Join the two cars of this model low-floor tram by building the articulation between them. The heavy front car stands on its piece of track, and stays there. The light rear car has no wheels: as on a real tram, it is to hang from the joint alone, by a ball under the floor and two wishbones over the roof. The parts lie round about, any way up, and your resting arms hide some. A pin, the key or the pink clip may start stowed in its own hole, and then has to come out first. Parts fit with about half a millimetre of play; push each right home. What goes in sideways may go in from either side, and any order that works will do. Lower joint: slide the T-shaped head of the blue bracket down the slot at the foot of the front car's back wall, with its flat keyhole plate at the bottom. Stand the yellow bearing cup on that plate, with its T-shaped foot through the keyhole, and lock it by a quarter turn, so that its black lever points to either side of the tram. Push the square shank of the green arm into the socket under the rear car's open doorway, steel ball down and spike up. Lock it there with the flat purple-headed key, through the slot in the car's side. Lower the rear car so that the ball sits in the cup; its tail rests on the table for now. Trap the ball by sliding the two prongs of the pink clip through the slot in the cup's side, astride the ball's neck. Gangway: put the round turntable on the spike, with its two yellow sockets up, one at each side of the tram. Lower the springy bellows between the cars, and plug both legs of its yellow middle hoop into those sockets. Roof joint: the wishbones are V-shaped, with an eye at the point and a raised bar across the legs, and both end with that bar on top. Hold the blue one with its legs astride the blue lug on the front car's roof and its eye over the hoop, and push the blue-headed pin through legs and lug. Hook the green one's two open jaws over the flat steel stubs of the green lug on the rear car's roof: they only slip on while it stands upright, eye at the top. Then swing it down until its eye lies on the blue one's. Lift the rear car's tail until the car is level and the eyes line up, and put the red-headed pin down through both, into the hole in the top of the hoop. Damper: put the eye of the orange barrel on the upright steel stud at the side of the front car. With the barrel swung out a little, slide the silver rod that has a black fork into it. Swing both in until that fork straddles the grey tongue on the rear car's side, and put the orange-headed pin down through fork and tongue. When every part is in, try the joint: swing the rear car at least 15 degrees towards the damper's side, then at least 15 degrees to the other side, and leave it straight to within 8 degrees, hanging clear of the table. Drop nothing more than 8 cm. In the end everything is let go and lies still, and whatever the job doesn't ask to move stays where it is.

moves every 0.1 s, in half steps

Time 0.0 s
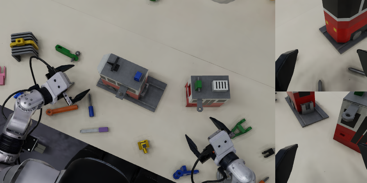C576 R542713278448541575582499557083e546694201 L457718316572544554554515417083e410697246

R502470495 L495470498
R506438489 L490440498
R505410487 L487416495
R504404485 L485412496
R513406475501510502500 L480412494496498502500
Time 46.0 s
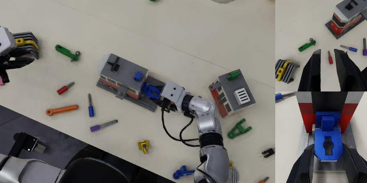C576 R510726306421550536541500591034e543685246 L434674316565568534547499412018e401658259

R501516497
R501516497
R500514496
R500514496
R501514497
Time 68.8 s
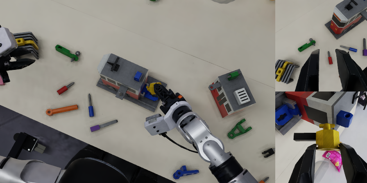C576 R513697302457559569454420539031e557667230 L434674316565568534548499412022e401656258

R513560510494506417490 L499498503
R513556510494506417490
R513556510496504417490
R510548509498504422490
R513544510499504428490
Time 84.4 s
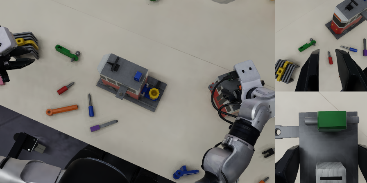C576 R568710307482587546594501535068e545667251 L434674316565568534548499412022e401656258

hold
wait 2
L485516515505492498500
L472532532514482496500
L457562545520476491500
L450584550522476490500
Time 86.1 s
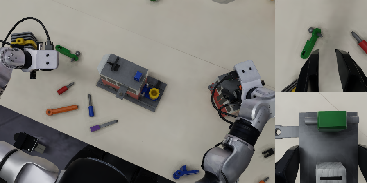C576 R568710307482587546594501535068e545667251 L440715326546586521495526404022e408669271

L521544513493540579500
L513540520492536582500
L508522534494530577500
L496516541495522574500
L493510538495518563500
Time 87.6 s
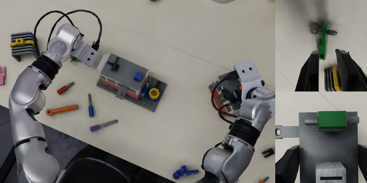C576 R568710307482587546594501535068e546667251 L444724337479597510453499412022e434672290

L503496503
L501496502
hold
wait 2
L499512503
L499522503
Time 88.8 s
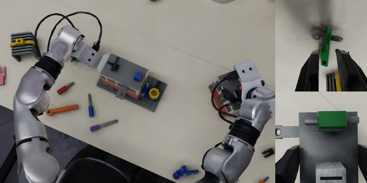C576 R568710307482587546594501535068e546667251 L444729339481598511453500412022e436674290

L496522500
L493522499
L493522499
L493524499
L495520498
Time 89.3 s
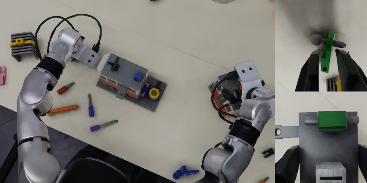C576 R568710307482587546594501535068e546667251 L444733339481598511453500412022e437676290

L495512498
L495508498
L498506496
L498506496
L497504497
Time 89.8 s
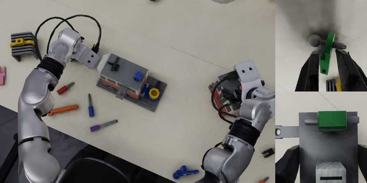C576 R568710307482587546594501535068e546667251 L443734339480598510453500412022e438676290

L497504499
hold
hold
L500500500500500500478
L500500500500500500478
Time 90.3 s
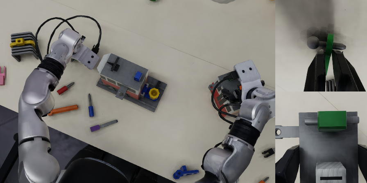C576 R568710307482587546594501535068e546667251 L443734339480597510453499412008e438677290

L500500500500500500490
L500500500500500500495
L500500500500500500494
L500500500500500500495
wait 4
R500482500 L500480500
R500464500 L500462500
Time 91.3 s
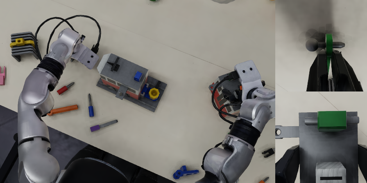C576 R568709306482587546594502534068e546667250 L442733339479597510453499412006e437676290

R503446501506494499490 L504450498498496490495
R502440504515488500490 L512450497496492480495
R497438497528480503490 L521446489488484462495
R487434495539476509490 L528440483483478451495
R471432489543474514490 L536428478479470437495
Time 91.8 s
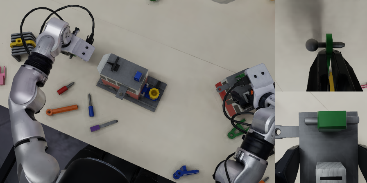C576 R570699303477580555591498541068e552668242 L444722336498600501462500407006e433671290

R454428490547470517490 L543420473478468429495
R450426481548472514490 L550412469478466425495
R445426474549474513490 L555412465477466427495
R437428466551478511490 L561412460477466427495
R431424463550478509490 L569412454474468426495
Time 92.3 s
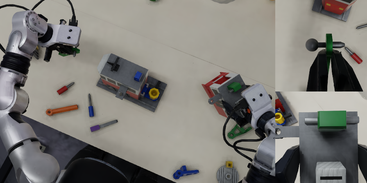C576 R560691296459560569583493555068e557675226 L453705330547588491490496401006e424666286

R425420459550480504490e504522420 L575406452475466424495
R423420455548482501490e499518424 L578400453477464423495
R417424451543482494490 L575402452478466425495
R412420454543482490490 L576400454481470427495
R414424455539484480490 L572404455485472430495e458484453
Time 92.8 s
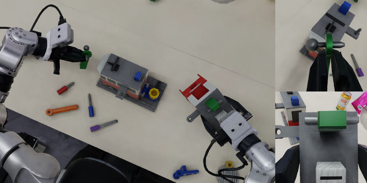C576 R545682286451543576575478562068e556680211 L465691321583556497511479403006e413666279

R413430455535486476490 L570402456487474431495e461480452
R413432462528488470490 L572402455486472429495
R417440466522492466490 L577404455485472426495
R433450477515496469490 L579396456486468423495
R447462484510498474490 L579398456486466419495
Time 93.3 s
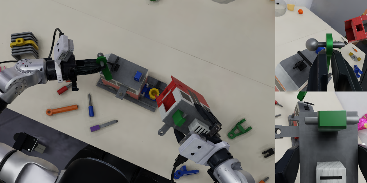C576 R524668278452540578558448563068e557676209 L480677311598509518520455413006e406668268

R475480493505502487490 L573410457482466420495e509626476
R495492498 L565422458481466423495e536650482
R508498503500504504490e498494486 L555446461483470436495
R511494504502504504490e499492483 L547464464486474447495
R511492504504504505490 L537480470486480458495
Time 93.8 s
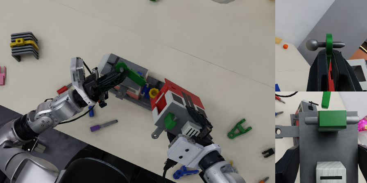C576 R521668277453543577554445564068e558672209 L494664304583464542510434425006e415695264

R510488507507504506490 L529486476488484464495
R509490505503504503490 L522494480491488475495
R508494503 L518494481496492482495
R505498502 L520500480500496489495
L524504481
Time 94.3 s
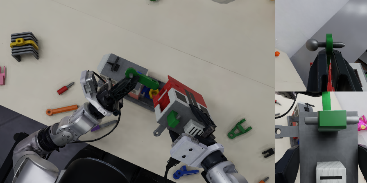C576 R523666278454541579557445561068e558672208 L499664301574455550504429430006e426705260

Re499490487 L516506486
Re499490487 L507500490
L499496494
R497496499 L498496495
L498494495
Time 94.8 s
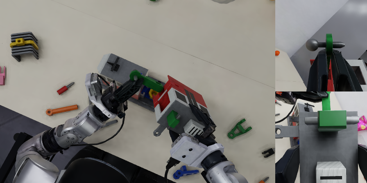C576 R523666278454541579557445561068e558671207 L501665300574455550505429430006e428706260

L498494495
L498494495
L498496495
L498498496
hold
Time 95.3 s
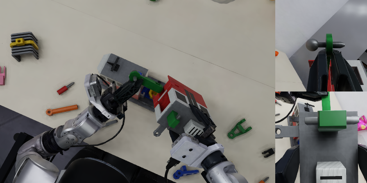C576 R523666278454541579557445561068e558671207 L501665300573454550504429430006e427706259

hold
hold
L499502498498504505495
L497502497498506510495
L497504499497506508495
hold
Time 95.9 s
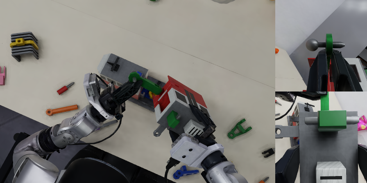C576 R523666278454541579557445561068e558671207 L500665299576456548504429429006e426705260

hold
hold
hold
L501502502
L503504501
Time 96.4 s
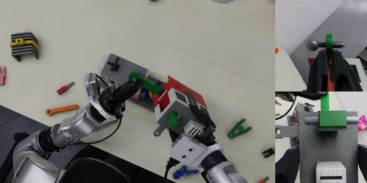C576 R523666278454541579557445561068e558671207 L500665299576457548504429430006e426705260

L504504500
L504506500
L505504498
L505504498
L507504497
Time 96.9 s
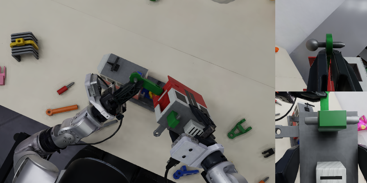C576 R523666278454541579557445561068e558671207 L501665299576457548504428430006e426706260

L510504498
L509504496
L510504498
L509504496
L510506498
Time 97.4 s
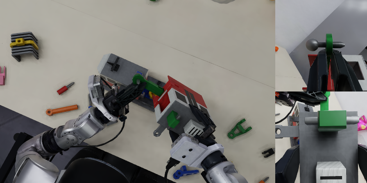C576 R522666278454541579557445561068e558671207 L503666298576457548504428430006e428706260

L507504497
L505502498
hold
hold
hold
hold
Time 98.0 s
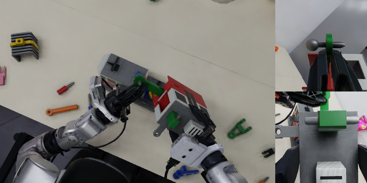C576 R522666278454541579557445561068e558671207 L503667298576457548504428430006e428707259

hold
hold
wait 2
L504502500
L508504499
L511506495
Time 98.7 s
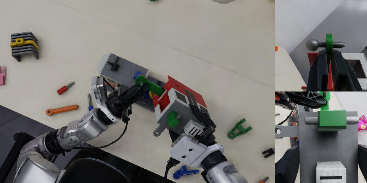C576 R523666278454541579557445561068e558671207 L505667297576457548504429430006e429707259

L510506493
L510506493
L511506495
L513508494
L513508494
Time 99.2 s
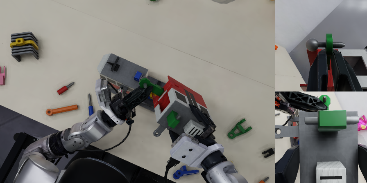C576 R523666278454541579557445561068e558671207 L507668296576457548504429430006e431708259

L507506497
L504504498
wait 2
L504504498
L507504497
L511506495
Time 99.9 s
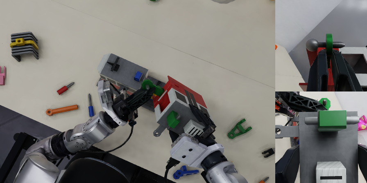C576 R522666278454541579557445561068e558671207 L508669296576457548504429430006e432709258

L511506495498502501495
L507504497
hold
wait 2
L502500499500500500514
L500500500500500500512
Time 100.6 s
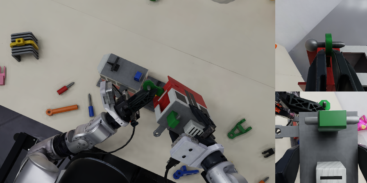C576 R523666278454541579557445561068e558671207 L509670295576457548504428430008e433709258

L498500501500500500509
hold
L484506494
L472514486
L463516481
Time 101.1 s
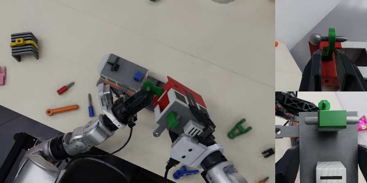C576 R522666277454541579556445562068e558671207 L507672294577459549504427431017e430708255

L462510478
L458518475510500507500
L453526473514502516500
L435544467522504530500
L419554466525504537500
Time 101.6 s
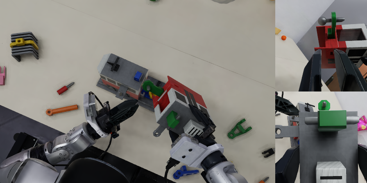C576 R522666278454541579557445562068e558671207 L496682288583467544513433427017e416701247

L402568462529504542500
L392572462534504542500
L386580465535504546500
L384586470536502547500
L386592474535504550500
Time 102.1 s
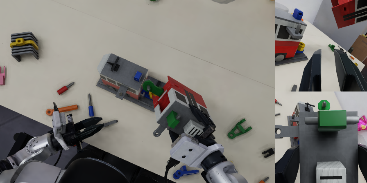C576 R522666278454541579557445562068e558671207 L473701279592491538530457415017e401682236

L387600476535504555500
L401604478530506559500
L413606481527506562500
L447588488521508558500
L472574495518508556500
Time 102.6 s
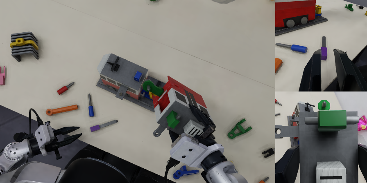C576 R522666278454541579557445562068e558671207 L457722275591521534537490408017e400679232

L503550503509508540500
L521536508505506526500
L518518505501502513500
L505512498499500507500
L496506495
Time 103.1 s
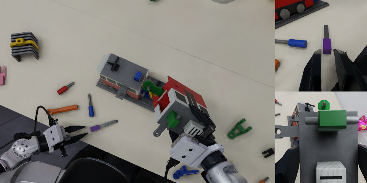C576 R522666278454541579557445562068e558671207 L460728277589533533535499406017e401681234

L494504496
L494502496
L495502498
L495502498
L496500500
hold
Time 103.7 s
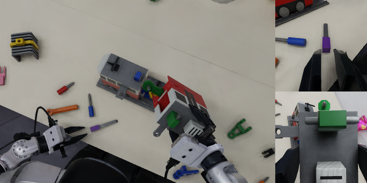C576 R522666278454541579557445562068e558671207 L460728276588534533535498406017e401680234

hold
hold
hold
L508504503501502502515
L518508505501502502515
